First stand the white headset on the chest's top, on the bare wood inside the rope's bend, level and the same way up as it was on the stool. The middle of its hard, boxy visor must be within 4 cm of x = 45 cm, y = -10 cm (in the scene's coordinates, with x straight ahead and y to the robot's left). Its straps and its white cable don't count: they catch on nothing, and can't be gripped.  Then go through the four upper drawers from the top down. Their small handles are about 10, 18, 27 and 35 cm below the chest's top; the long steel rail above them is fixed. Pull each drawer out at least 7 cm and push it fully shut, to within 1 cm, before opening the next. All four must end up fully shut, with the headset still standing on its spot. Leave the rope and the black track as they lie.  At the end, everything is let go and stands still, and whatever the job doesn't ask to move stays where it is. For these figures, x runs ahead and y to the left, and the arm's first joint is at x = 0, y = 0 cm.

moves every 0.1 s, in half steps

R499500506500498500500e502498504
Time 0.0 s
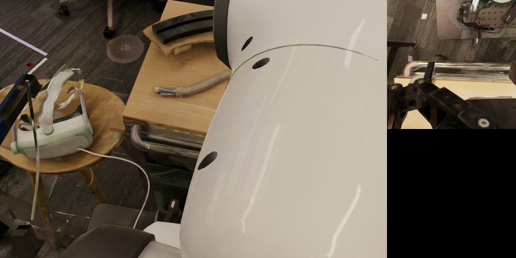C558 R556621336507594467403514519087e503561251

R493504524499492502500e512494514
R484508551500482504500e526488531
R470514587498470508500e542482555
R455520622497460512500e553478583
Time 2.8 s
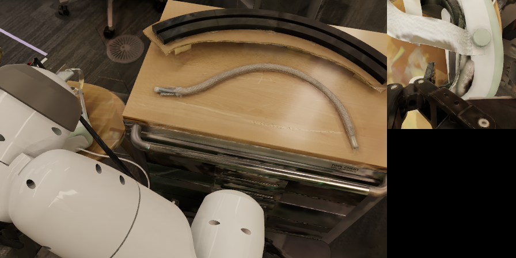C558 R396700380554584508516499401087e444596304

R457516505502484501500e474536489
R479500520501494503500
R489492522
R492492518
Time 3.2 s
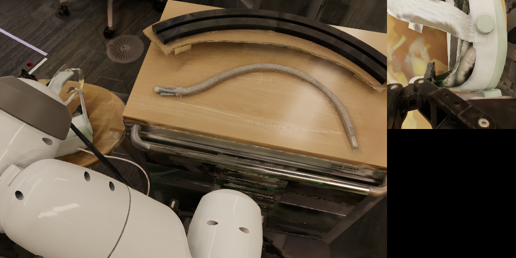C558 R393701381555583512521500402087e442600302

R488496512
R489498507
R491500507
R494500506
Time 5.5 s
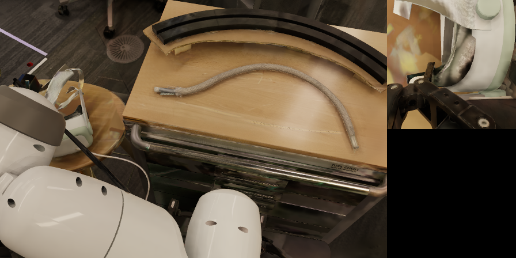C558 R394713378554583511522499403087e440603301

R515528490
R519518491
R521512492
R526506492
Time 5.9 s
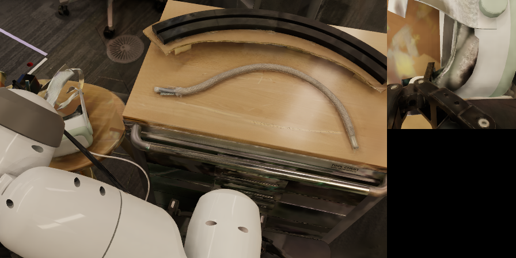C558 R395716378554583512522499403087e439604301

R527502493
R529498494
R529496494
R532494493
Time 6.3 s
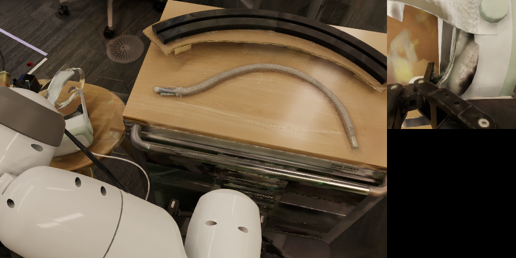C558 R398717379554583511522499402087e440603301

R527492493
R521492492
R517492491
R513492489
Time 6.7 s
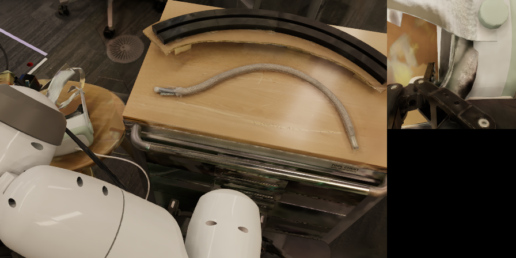C558 R399717379554583511521499402087e440602301

R513492489
R512492491
R513492489
R511494490
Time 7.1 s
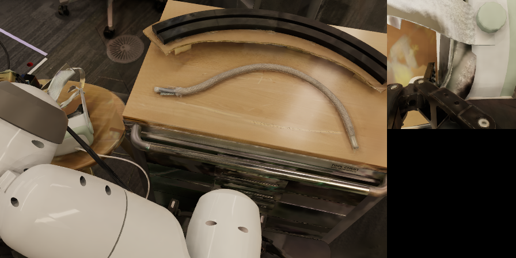C558 R400716379553584511521499402087e441600301

R508498491
R504500493
R502504497
hold
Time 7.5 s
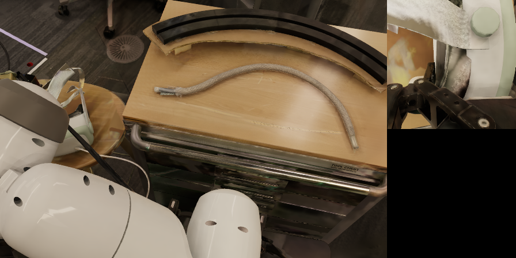C558 R401716378553584512521500402087e442598300

hold
hold
hold
R499502502498502499460
R499502502498502499460
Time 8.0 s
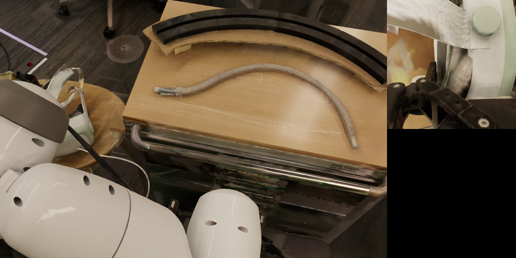C558 R401716377553584512521500402084e442598300

R499502502498502499460
R499502502498500499460
R499502502498500499460
R499502502498500499460
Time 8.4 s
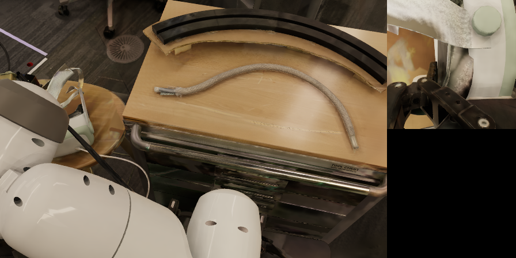C558 R401716377553584512521500402083e442598300

hold
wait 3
R499486502
R499472502
R499432502
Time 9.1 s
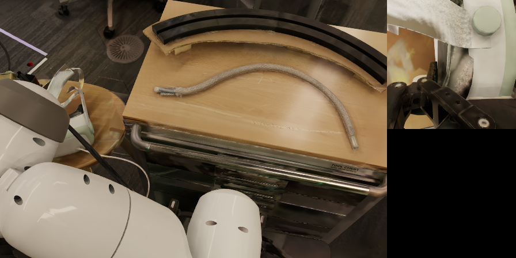C558 R401715377554584511520500402083e442598301

R499392502
R499354518
R501326533
R506356529
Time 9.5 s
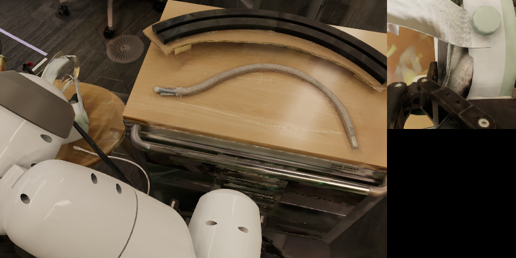C558 R400701379553584509519498402083e444595301

R512358539
R515358549
R522346562501496498490
R523332572
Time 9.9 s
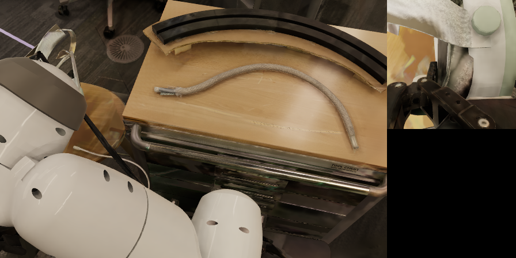C558 R401684386553584508519498402083e448590302

R518368555
R512410535
R507448516
R504470505504496498490
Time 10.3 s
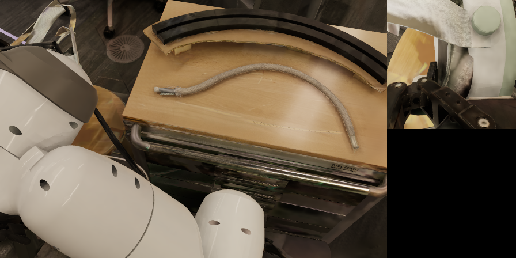C558 R403672391552585508519497402083e450589305

R503478502
R502482501
R504484500
R504488500
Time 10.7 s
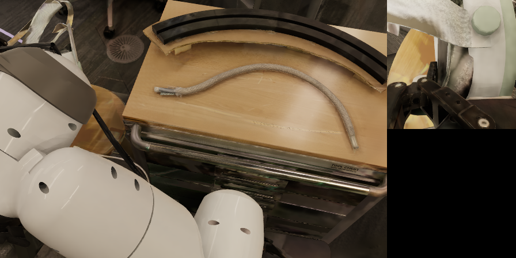C558 R403670391553584510520499402083e450589304

R504494500
R503498499
R504504498
R502506497
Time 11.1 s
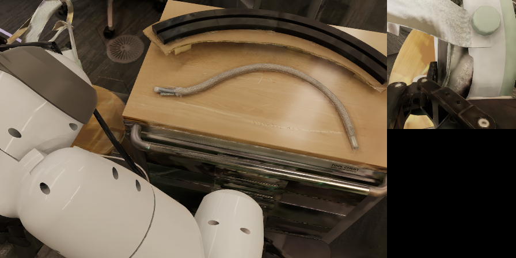C558 R403669392553584510520499402083e450588304

R502506497
R501504498
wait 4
R516496512502502501490e506494501
R570484546505512499490e521480508
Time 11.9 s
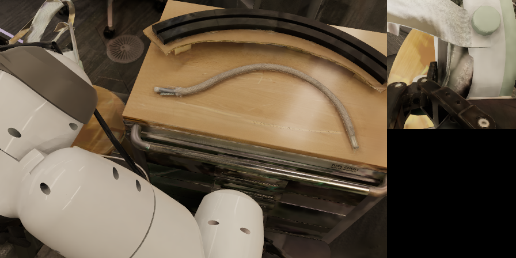C558 R404670392554584509519499402083e451587304

R656466590511526497490e546460516
R753448627516540496490e576438522
R710460601512534500490e568444519
R770462590511542502490e591432519
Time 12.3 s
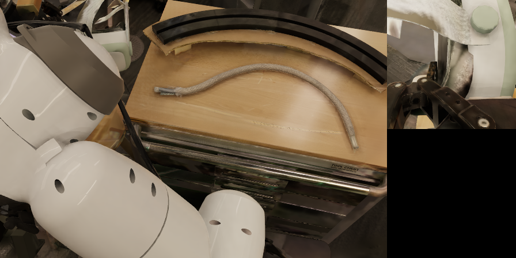C558 R436662408559581504502504400083e459581307

R828470562511550502490e612422511
R753482536509538501490e587440503
R804496506507548504490e610432498
R833516460505554508490e627430489
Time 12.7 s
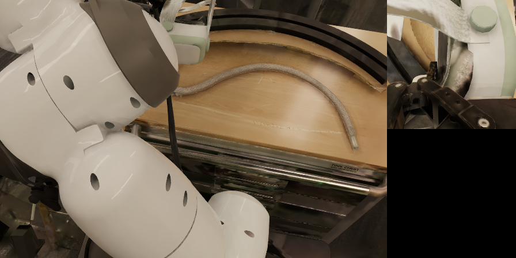C558 R484659415560580491477506403083e472573309

R747516460506540506490e600446487
R762538423504544509490e619444480
R744554391502544513490e624448471
R733570366501546514490e626454468
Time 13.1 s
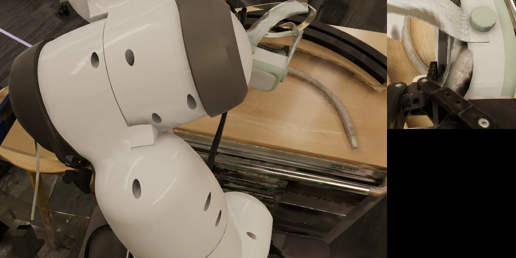C558 R529664401554580474454503411083e488565308

R692572368501542517490e618462465
R622556405504530514490e595472470
R551528458508516510490e560484477
R508504502511508502490
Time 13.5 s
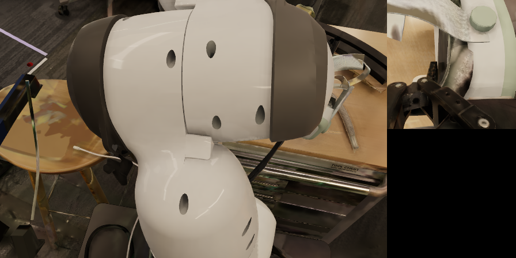C558 R550675382542583464441495419083e501561304

R494488526511504497490
R497480533511502493490
R502480532511502493490
R508480530511504493490
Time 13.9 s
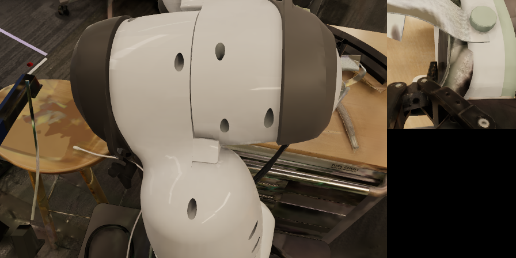C558 R548675383542584465441496419083e502561303

R511482525508504495490
R509484519505502496490
R506488513
R505494508
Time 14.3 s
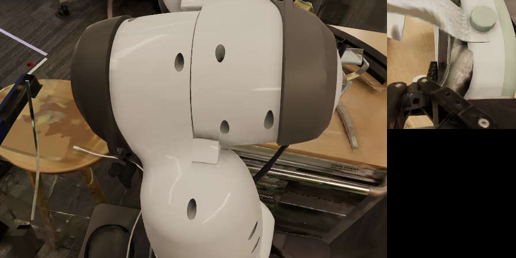C558 R549673386543584468440500420083e502561303

hold
hold
R504500498
hold
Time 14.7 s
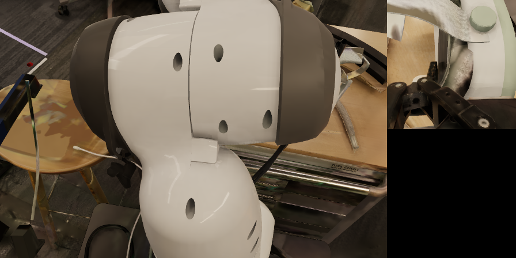C558 R549673386543584468440500420083e502561303

hold
hold
hold
hold
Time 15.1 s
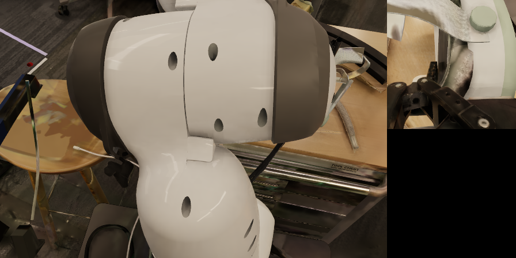C558 R550673386544584467440500420083e500561304

R498524499
R498550499
R498574499
R497592498
R498584496
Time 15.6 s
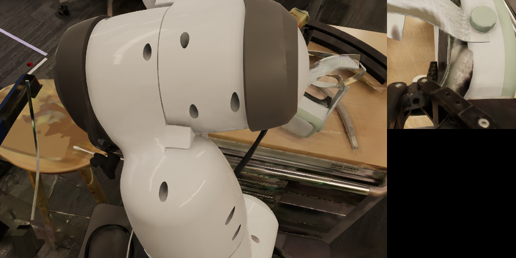C558 R550680386545583468440501420083e496563308

R498572496
R497550498500500504514
R495538497502502508505
R495528497504502509505
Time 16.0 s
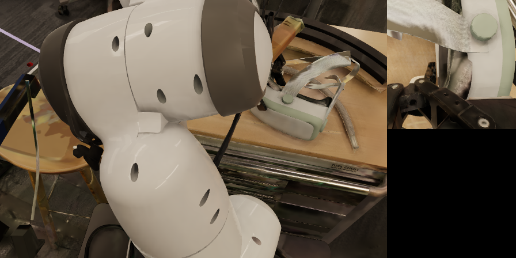C558 R550685387548581467441502419087e491566312

R493524496503502511500
R489522496503502511500
R489522496503502511500
R489520496502502508500
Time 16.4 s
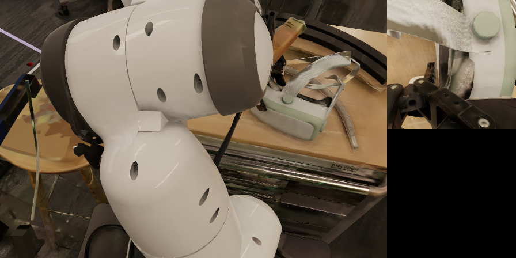C558 R550686387545583467440501420087e491567312

R491516495501500505500
R493510496
R495506497
R486488508
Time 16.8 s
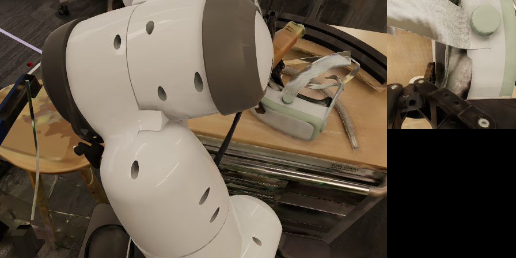C558 R549688386544584467440500420087e491567312

R477474519
R471446525
R470420524
R470398515
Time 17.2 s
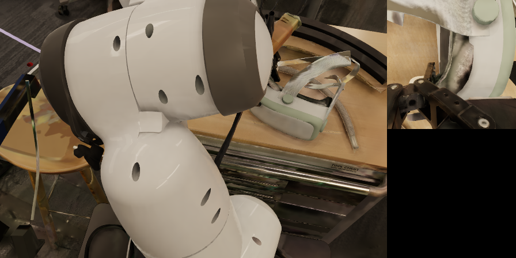C558 R546683390544584469441501419087e491566311

R477384507
R513384489
R548388475497504498500
R558412465497508501460
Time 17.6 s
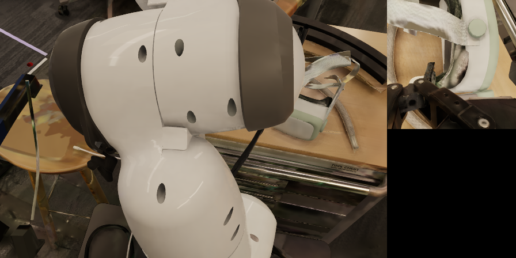C558 R548669391544584468441500419086e497563306

R552436463496508502460
R538456467497508501460
R526464471497504498460
R521470476495504497460
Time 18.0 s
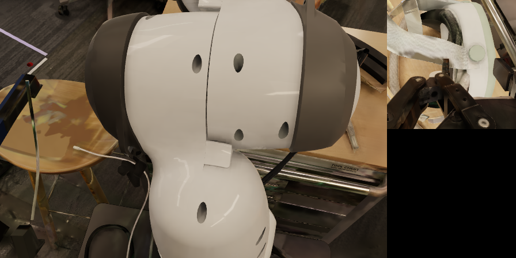C558 R554665388540585467439497421052e505560302

R518472478496504495463
R519474479496504495473e537494480
R519472479496504495482
R521472480498504496491
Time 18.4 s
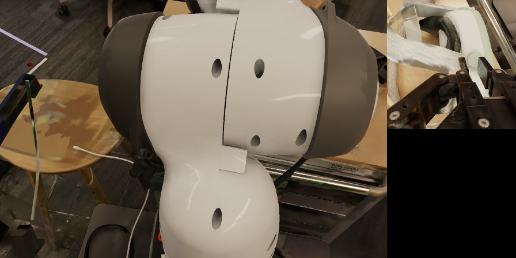C558 R556664386539585465439496421019e508560301

R519472483499504495500
R514474488499504495500
R509478489499504495500
R507480488497504494500
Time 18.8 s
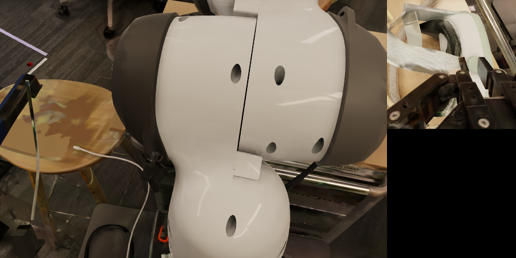C558 R557663385538586466439496421019e511559300

R507480488498504492500
R509480489498504492500
R506482494499502495500
R504488498
